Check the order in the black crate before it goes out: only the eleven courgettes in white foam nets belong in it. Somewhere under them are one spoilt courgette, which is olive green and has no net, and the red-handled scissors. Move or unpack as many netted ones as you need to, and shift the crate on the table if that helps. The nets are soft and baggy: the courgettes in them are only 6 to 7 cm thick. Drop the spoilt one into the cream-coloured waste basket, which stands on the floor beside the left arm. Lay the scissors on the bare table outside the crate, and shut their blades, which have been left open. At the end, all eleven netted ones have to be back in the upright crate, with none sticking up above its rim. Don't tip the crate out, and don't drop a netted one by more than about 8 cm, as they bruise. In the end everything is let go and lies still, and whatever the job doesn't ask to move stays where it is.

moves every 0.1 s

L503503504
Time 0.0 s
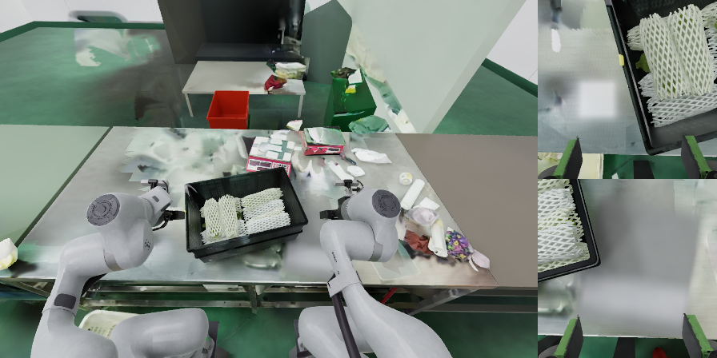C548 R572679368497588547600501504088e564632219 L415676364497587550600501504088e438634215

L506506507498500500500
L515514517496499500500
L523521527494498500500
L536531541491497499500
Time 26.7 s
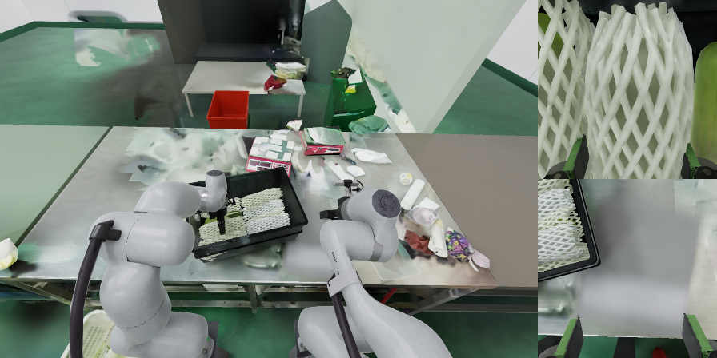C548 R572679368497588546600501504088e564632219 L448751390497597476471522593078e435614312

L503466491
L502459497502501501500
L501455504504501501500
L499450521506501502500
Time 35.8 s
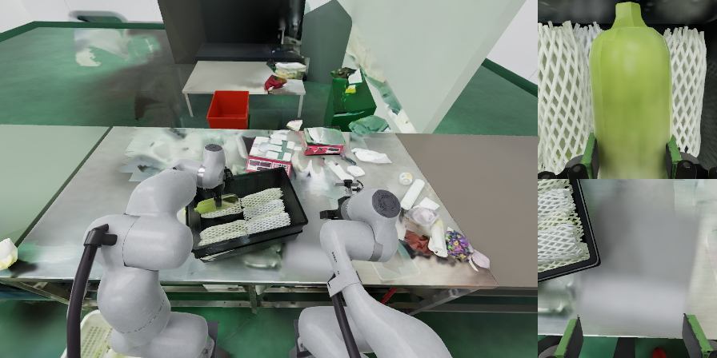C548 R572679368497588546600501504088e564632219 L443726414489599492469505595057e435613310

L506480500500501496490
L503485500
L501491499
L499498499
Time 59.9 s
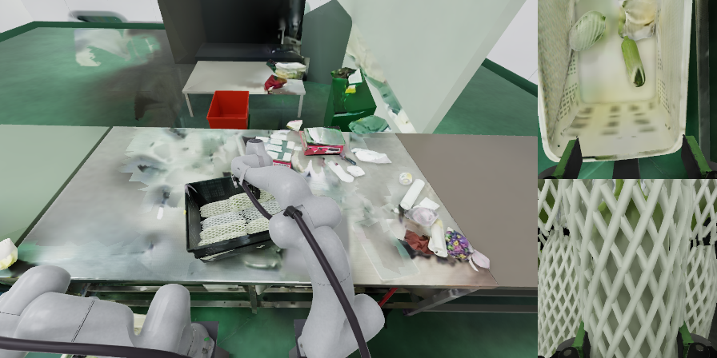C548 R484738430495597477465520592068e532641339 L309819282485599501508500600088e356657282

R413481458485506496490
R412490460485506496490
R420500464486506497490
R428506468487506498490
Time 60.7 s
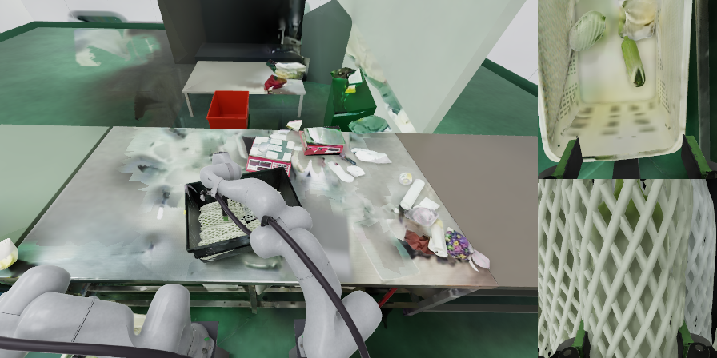C548 R450749407499589454473544586068e518662343 L309819282485599501508500600088e356657282

R488510491499503501490
R489504494501503501490
R489501495501503501490
R489503495501503501490
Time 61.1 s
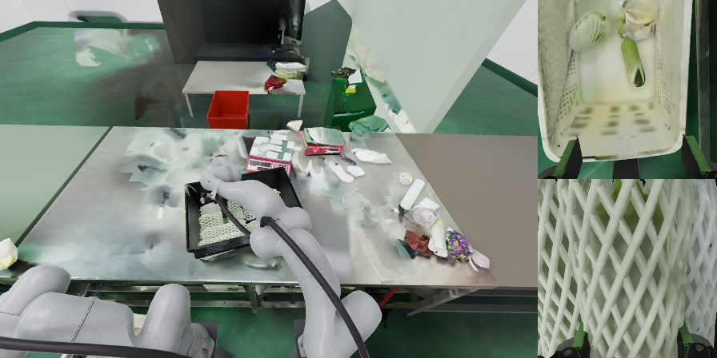C548 R450752406500588453473545585068e517664343 L309819282485599501508500600088e356657282

R489502495501503501514
R489502496501503501512
R489502496502503501512
R490501496502503501507
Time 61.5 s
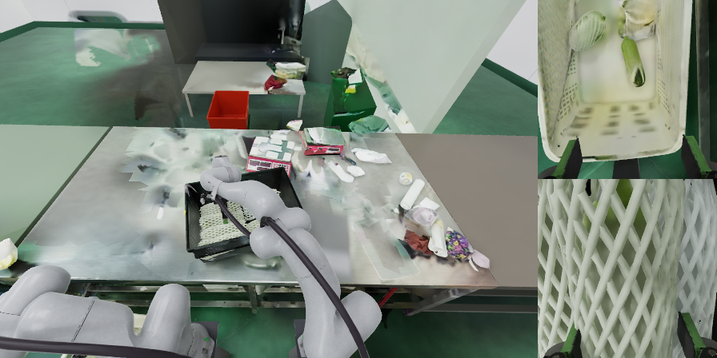C548 R449753406499588453473545585081e517664343 L309819282485599501508500600088e356657282

R491499496501503501500
R491497497502503501500
R492497498502503500500
R494496498
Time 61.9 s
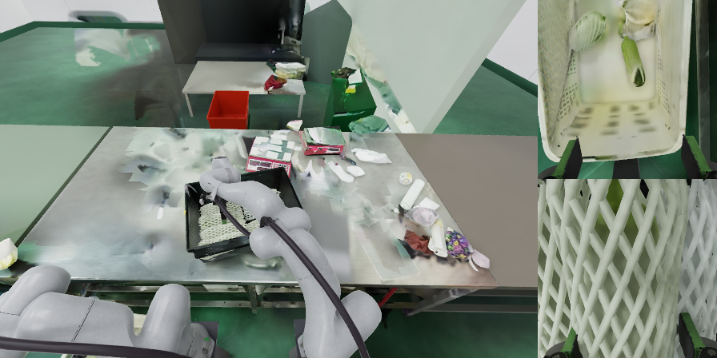C548 R447754405497588453475545586080e517664343 L309819282485599501508500600088e356657282

R497494499
R501494499
R505496499
R507493502
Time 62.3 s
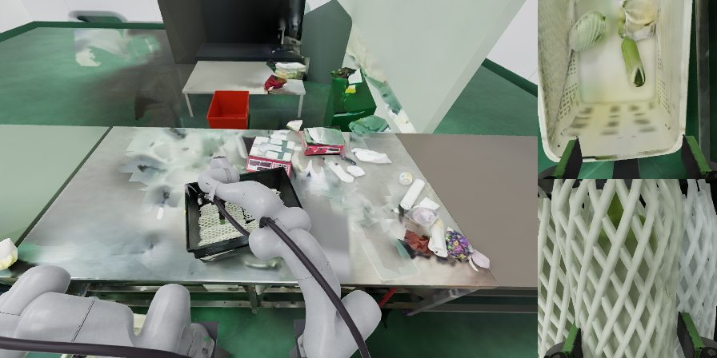C548 R446752405497589455476543587080e517662342 L309819282485599501508500600088e356657282

R506489504
R509478508500499500500
R513468512
R527457516503498501500
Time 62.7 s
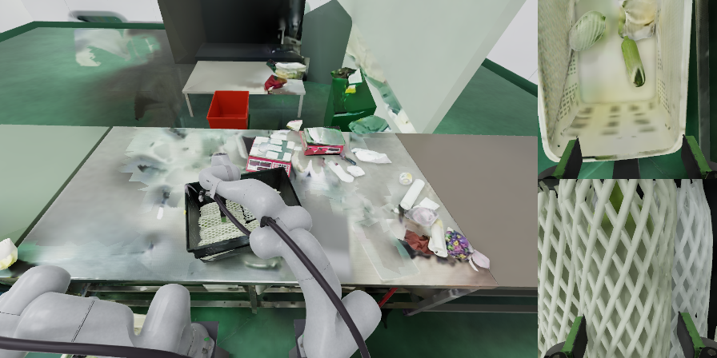C548 R448747408497590457477541588080e518659341 L309819282485599501508500600088e356657282

R539451519505498501500
R560451517510498501500
R576455511513497501500
R590463503516497501505
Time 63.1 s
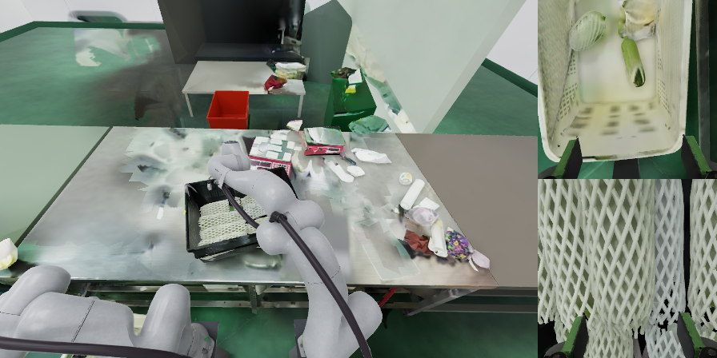C548 R458735416493593465477533592080e524648339 L309819282485599501508500600088e356657282

R600469494518496500505
R600474488519495499506
R596477485519495499500
R581481485516495498500
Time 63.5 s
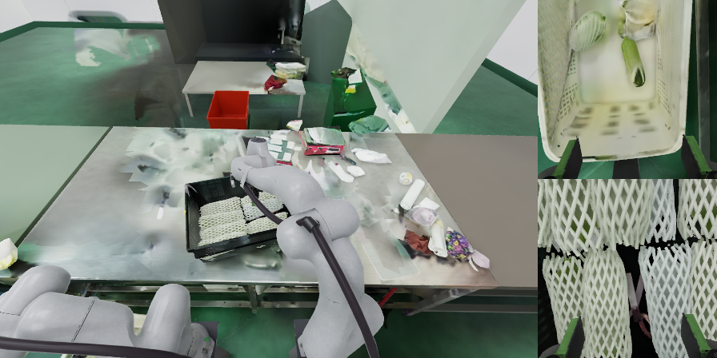C548 R486725420489598483478515597086e538625325 L309819282485599501508500600088e356657282

R568484487514494498500
R548488492511494497500
R533492497509494497500
R518495501506494497500
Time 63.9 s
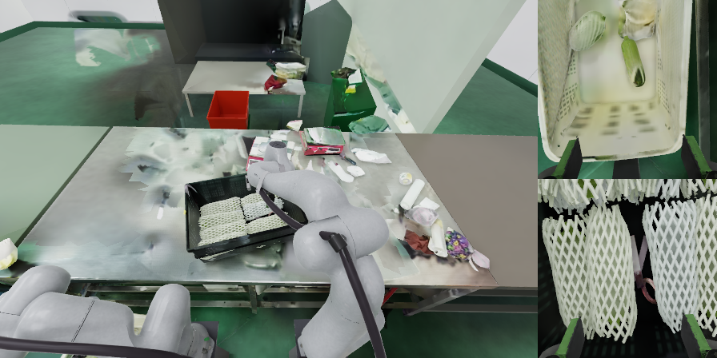C548 R505721416487599494479503598086e548615313 L309819282485599501508500600088e356657282

R509497504504494496500
R504498506503494496500
R503498508502494496500
R502498508502494496500
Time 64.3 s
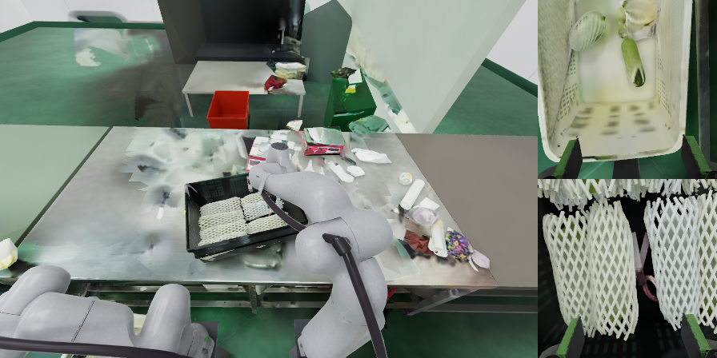C548 R506721416487599495478502598086e549614311 L309819282485599501508500600088e356657282

R502497508502494496500
R500497508502495497500
R499497507501497498500
R499497506
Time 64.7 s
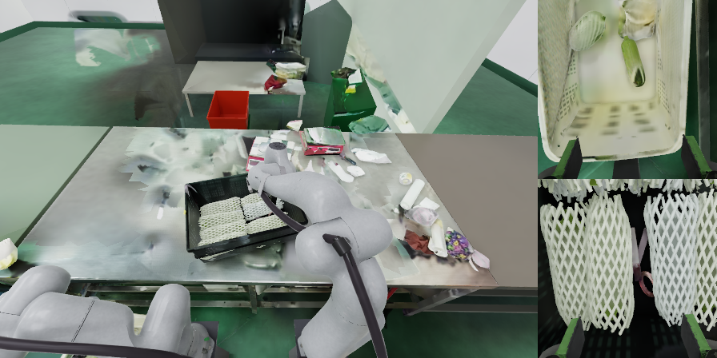C548 R506721417490599497474500597086e549614311 L309819282485599501508500600088e356657282

R500498505
R500500503
R500502502
R500503500
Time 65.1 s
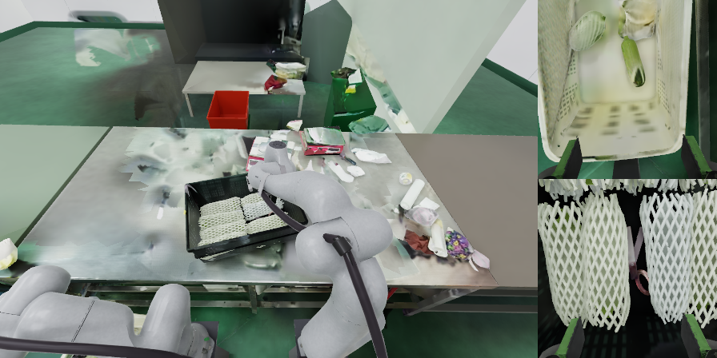C548 R506720418490599498474499596086e549614311 L309819282485599501508500600088e356657282

R499503500
R499503500
hold
hold
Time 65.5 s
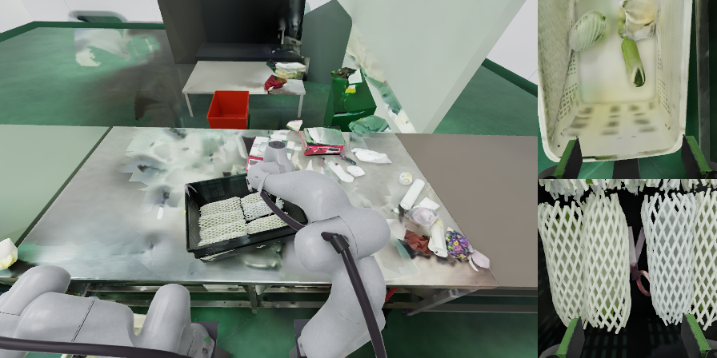C548 R506721418491599497474501596086e548614312 L309819282485599501508500600088e356657282

hold
hold
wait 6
R500504498498500499500
R500509497496500499500
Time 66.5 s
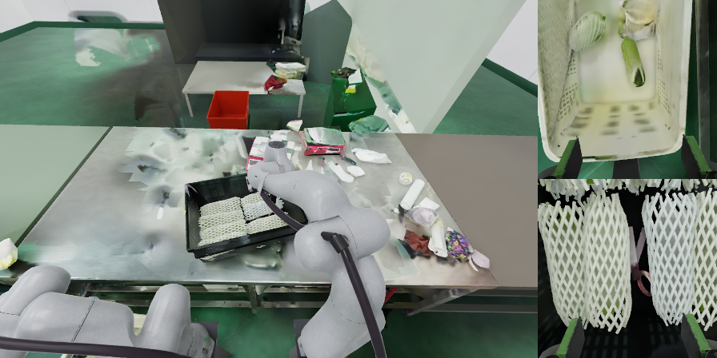C548 R506721417491599496473502596086e548615313 L309819282485599501508500600088e356657282

R499522495492500497500
R498535495488500495500
R497553494485500494495
R497566494483500493495
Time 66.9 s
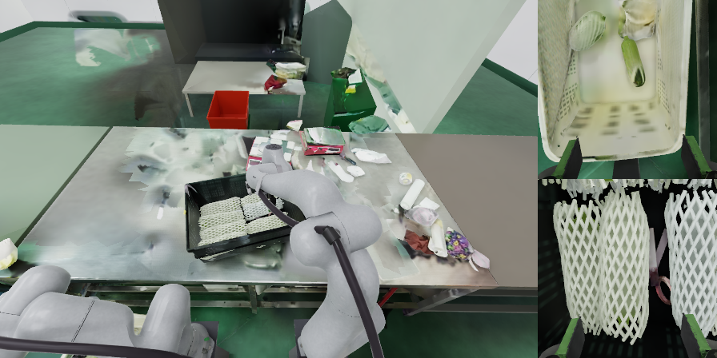C548 R507730413495599484473514595083e545618318 L309819282485599501508500600088e356657282

R497573494484500493493
R497574493486500494500
R498566493491500495500
R499557491495501497500
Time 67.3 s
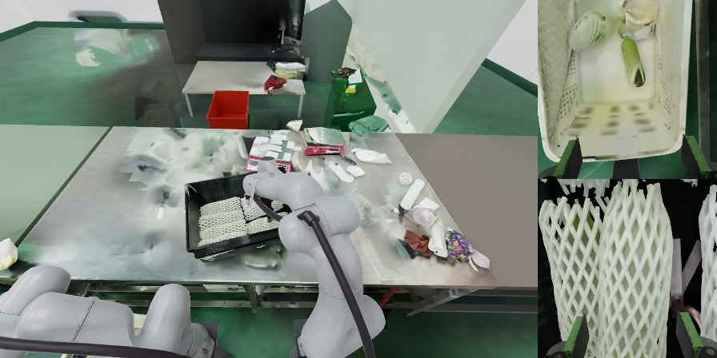C548 R506752409501595470473530592079e540628330 L309819282485599501508500600088e356657282

R499544493
R499535495
R500526496
R500521495
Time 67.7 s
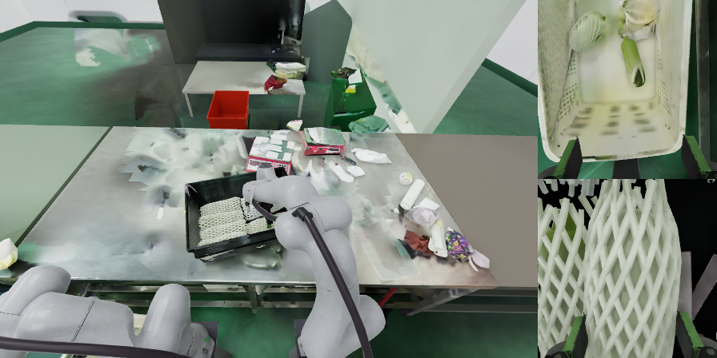C548 R506762407503595468473532591079e538632334 L309819282485599501508500600088e356657282

R501516495
R501512495
R501508497502501500460
R501506497502501500460
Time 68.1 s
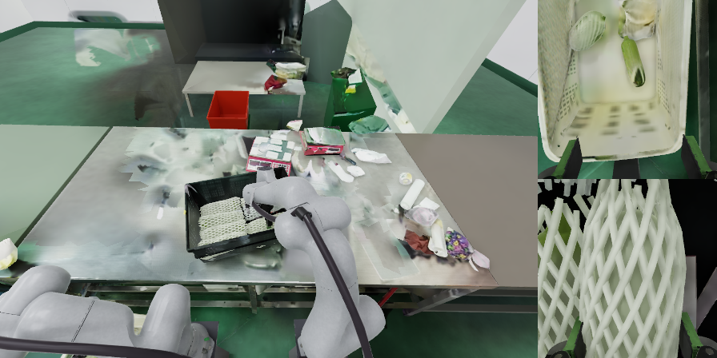C548 R506764406503595468473532591073e538633335 L309819282485599501508500600088e356657282

R501505498502501500460
R501505499502501500460
R501505499502501500460
R500505499502501500460
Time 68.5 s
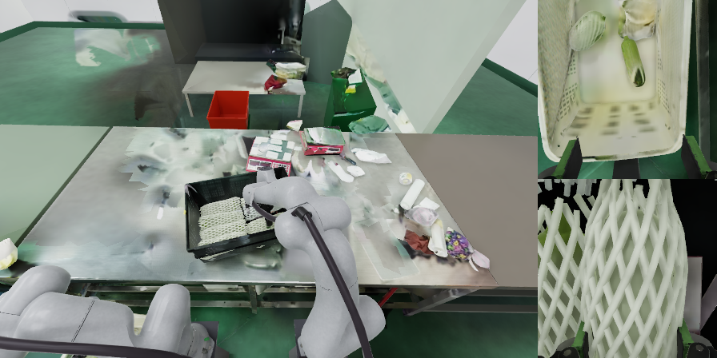C548 R506764406503595468473532591069e538633335 L309819282485599501508500600088e356657282

R500505499
R500505499
R500505499
R500505499
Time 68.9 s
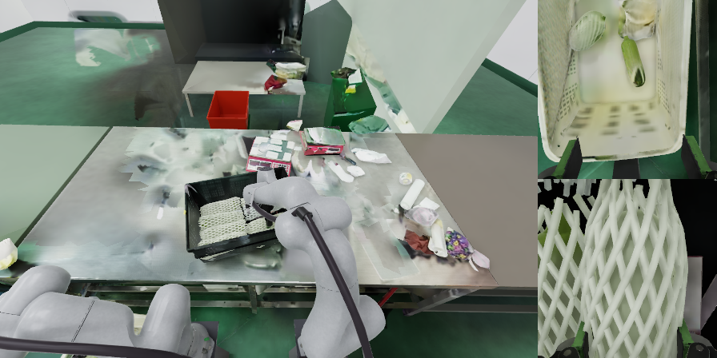C548 R506764406502595468473531591069e538632334 L309819282485599501508500600088e356657282

R500499499
R500494500
R500480502
R500466503
R495446506
R492427508502500500490
R479421511503500501490
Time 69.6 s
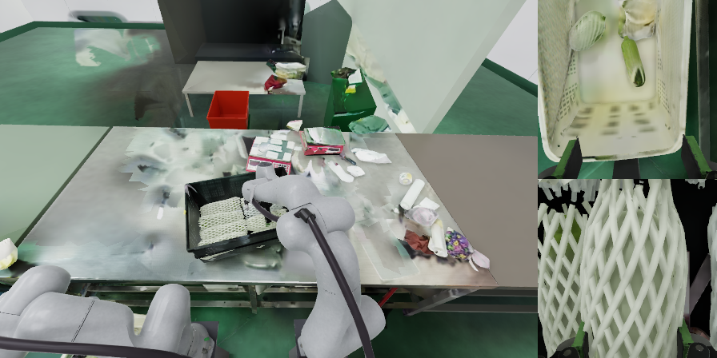C548 R504755408502596471474529592069e539630332 L309819282485599501508500600088e356657282

R468422514504500502490
R450437517506500504490
R437453520507500504490
R422471522509500505490
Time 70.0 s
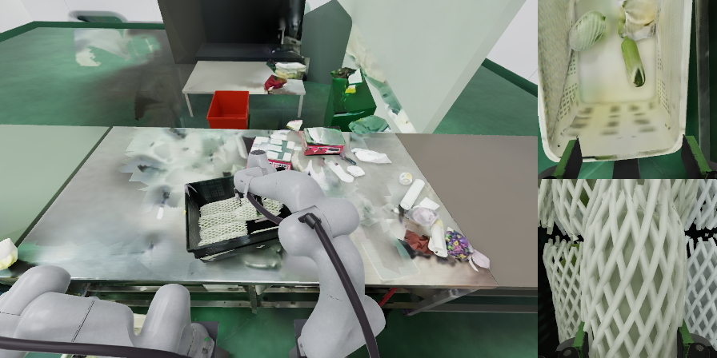C548 R491739413497598478473520594069e539626327 L309819282485599501508500600088e356657282

R411482525510500506490
R402492530512500507490
R398498532512500508490
R408507533511500507490
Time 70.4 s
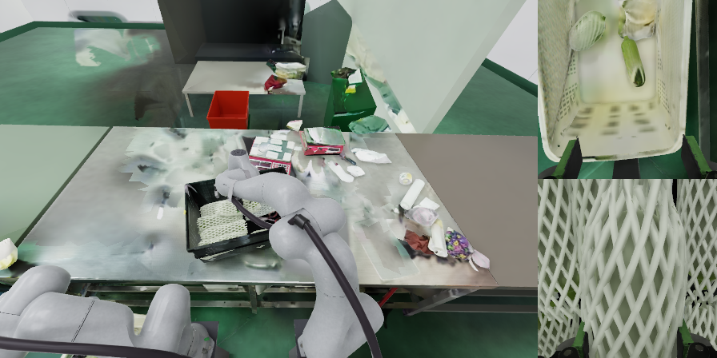C548 R464737417489599490472507596068e532631329 L309819282485599501508500600088e356657282

R420512533510500506490
R438519530508500505490
R451524527507500504490
R468527521505500502490
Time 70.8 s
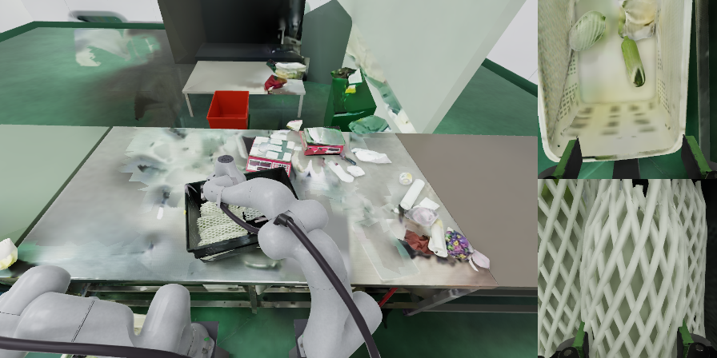C548 R446745422483599497472498596068e524640333 L309819282485599501508500600088e356657282

R479527517503500501490
R487520512
R490514508
R492509505
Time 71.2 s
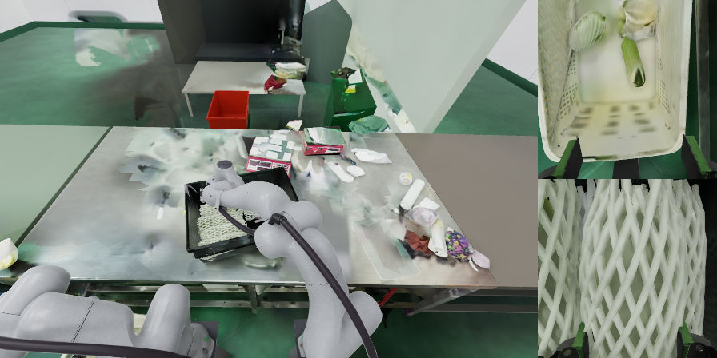C548 R443752425482598499473496596068e522645336 L309819282485599501508500600088e356657282

R492506504
R492506504501499499514
R492506504501499499508
R492506504501499499508
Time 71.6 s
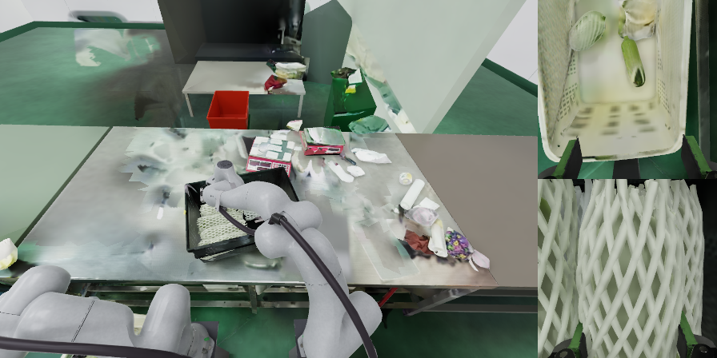C548 R443753425482598500473495596075e522645336 L309819282485599501508500600088e356657282

R492506503
R494504500
R494502500
R496501501
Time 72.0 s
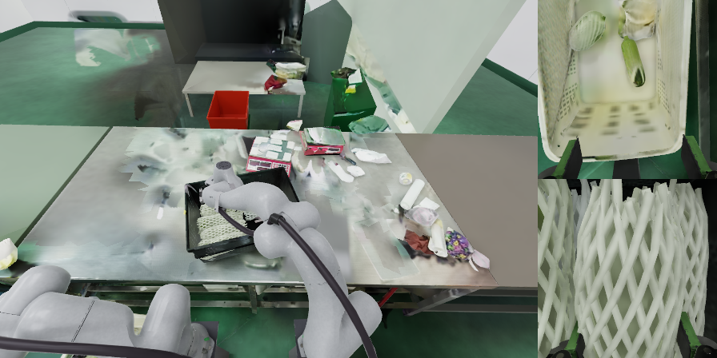C548 R441754425482598500472495596076e521647337 L309819282485599501508500600088e356657282

R497500501
hold
R500498501
R500498502
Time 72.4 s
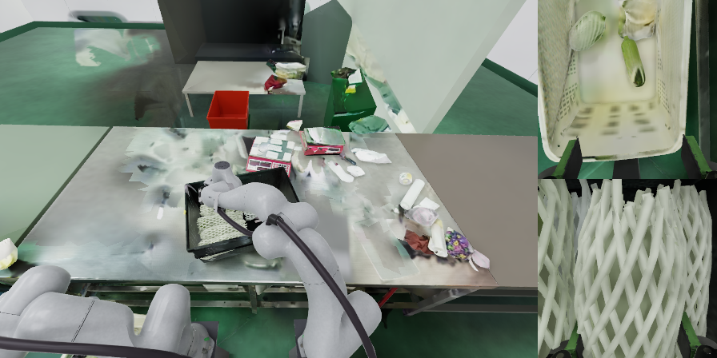C548 R441754425483599499472496596076e520648337 L309819282485599501508500600088e356657282

R502492501
R503486501
R510474500
R518463499
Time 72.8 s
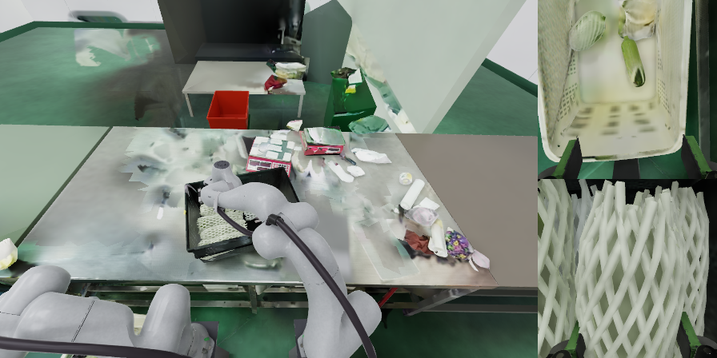C548 R441753426483599499472496596076e521647336 L309819282485599501508500600088e356657282

R535451495500502499500
R552445490499503499500
R575450482498504498500
R591459472497504497500
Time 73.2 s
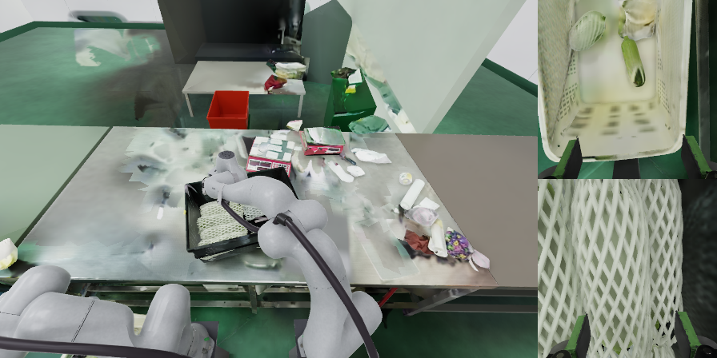C548 R451739429484599501476495597076e526638333 L309819282485599501508500600088e356657282

R604471463496504497507
R609480458496503497507
R608486455496503497509
R603488455497502498500
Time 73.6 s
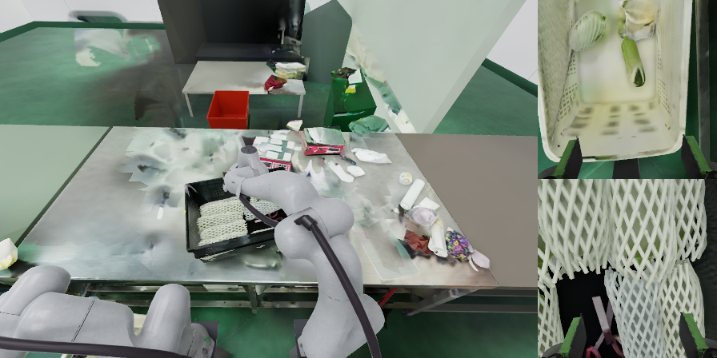C548 R476733426488599500481498598083e537626327 L309819282485599501508500600088e356657282

R588490458498502499500
R574492462
R554494467500500501500
R538497472500500501500
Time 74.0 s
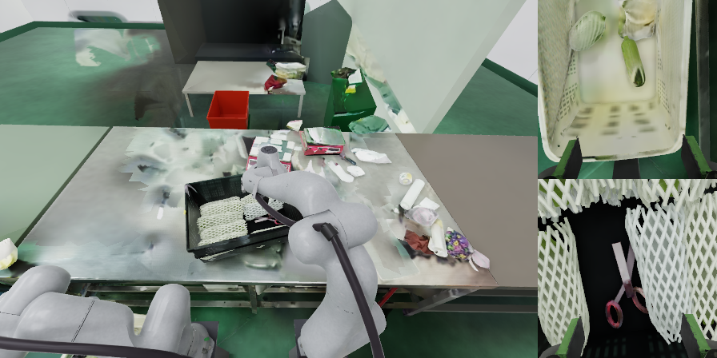C548 R501729421492600498485501599086e546618319 L309819282485599501508500600088e356657282

R523499477
R514500481
R509501484501498502500
R508501485501498502500
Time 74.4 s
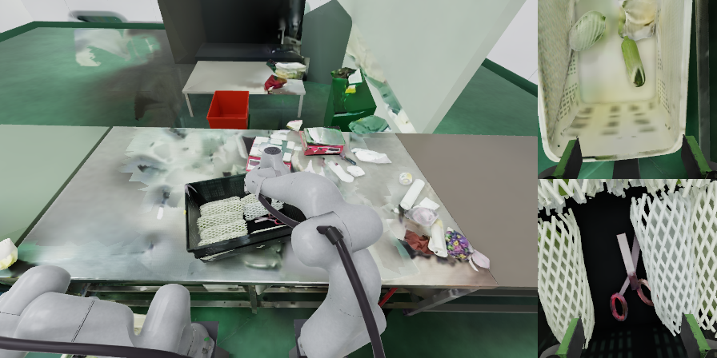C548 R503729419491600498486500599086e547617316 L309819282485599501508500600088e356657282

R508501485
R506503484
R503505486
R500507490
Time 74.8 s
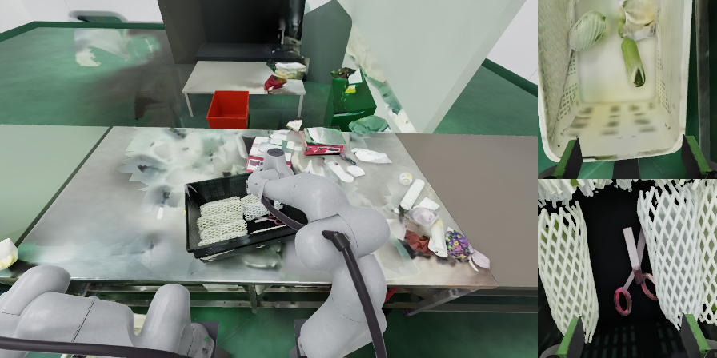C548 R506728416491600499484500599086e549615313 L309819282485599501508500600088e356657282

R497506495
R497504500
R498502503
R498501504
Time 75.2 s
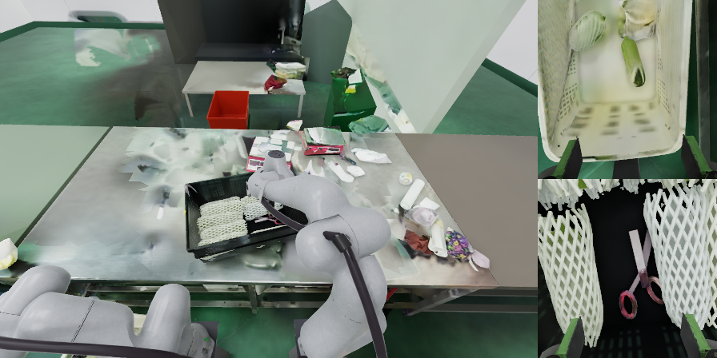C548 R506729415490599498484500599086e549615313 L309819282485599501508500600088e356657282

R499501504
R499501504
R499501504
R499501504
R499501504
R499501504
R499501503
R499501503
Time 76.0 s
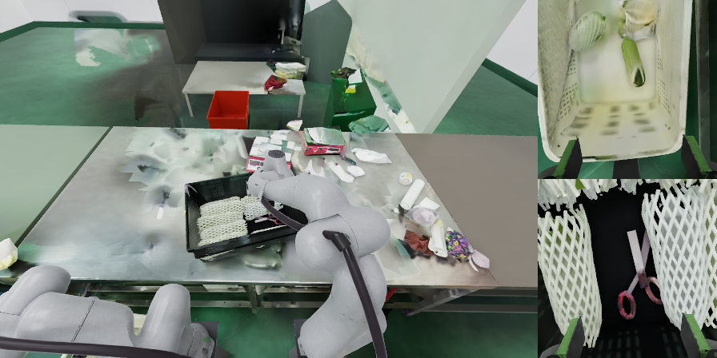C548 R506729415490599498484500599086e549615313 L309819282485599501508500600088e356657282

hold
hold
hold
hold
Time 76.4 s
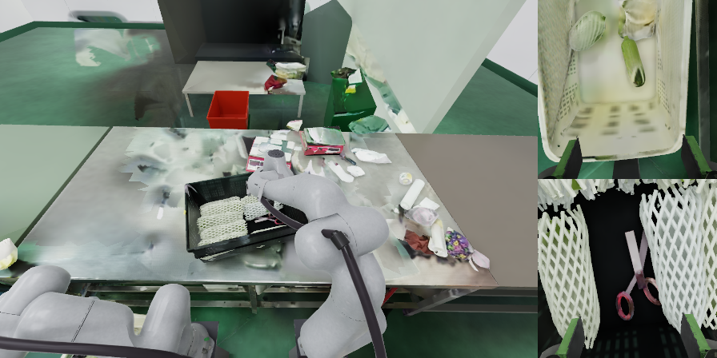C548 R505729416490599498484500599086e548615314 L309819282485599501508500600088e356657282

R500499498
R500499498
R500499498
R500499498
R500499498
R500503498
R500507499501499500500
R500519500502499500479
R500530501504499500479
R499543503505499500462
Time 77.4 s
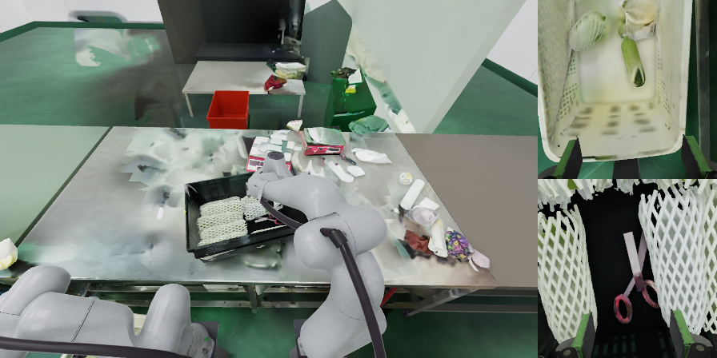C548 R505733417490599499484499599067e548616316 L309819282485599501508500600088e356657282

R499552502505499500478
R499546501505499500483
R499543501504499500487
R499537501504499500490
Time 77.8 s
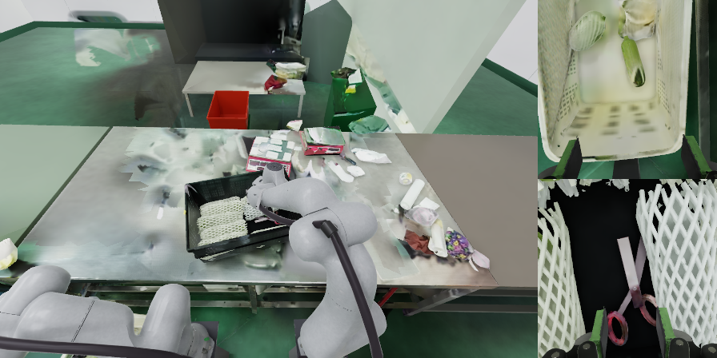C548 R504747418490599502483496598042e546620321 L309819282485599501508500600088e356657282

R499532501504499500490
R499526500503500500500
R499522499
R499518498
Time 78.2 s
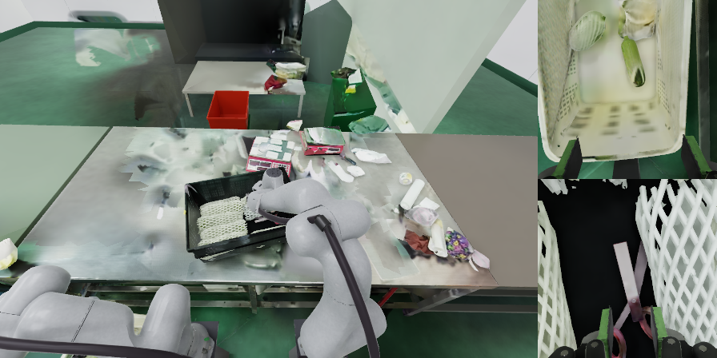C548 R504755418490599503483495598037e544623325 L309819282485599501508500600088e356657282

R499515499
R499514499
R499513499
R499510499
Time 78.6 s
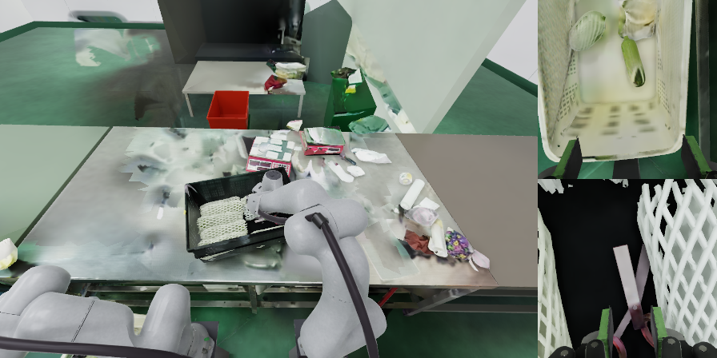C548 R504758418490599504483495598037e543624327 L309819282485599501508500600088e356657282

R499510500
R499510500
R499509500
R499507500
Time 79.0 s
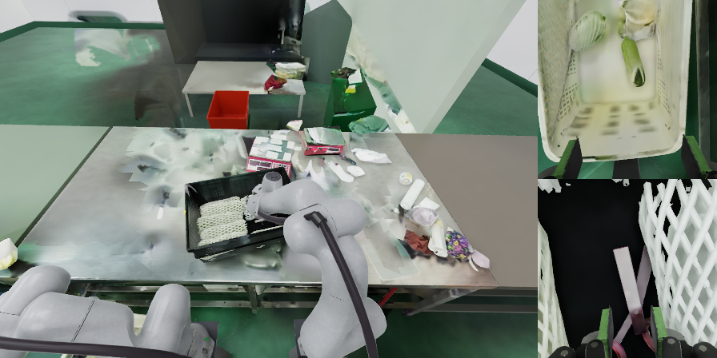C548 R504760418490599504483495598037e543625328 L309819282485599501508500600088e356657282

R499505500
R499503500
R499502501
R499502500
